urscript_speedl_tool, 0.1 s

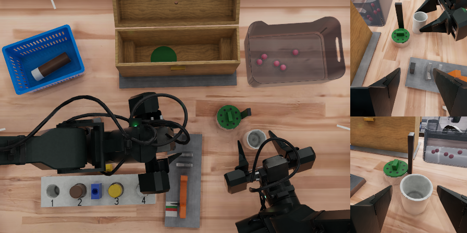R 172 822 34, -27 44 86, 95 0 30, 66. L -3 771 32, 69 72 10, 14 0 -99, 49. Camera 858, 0 99 11, 100 0 0

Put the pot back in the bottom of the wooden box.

speedl(in_tool([0.000, 0.000, 0.000, 0.00, 0.00, 0.00]), a=5) # right
rq_move(44) # right
speedl(in_tool([-0.076, 0.052, -0.116, -0.02, -0.04, 0.05]), a=5) # left
rq_move(97) # left
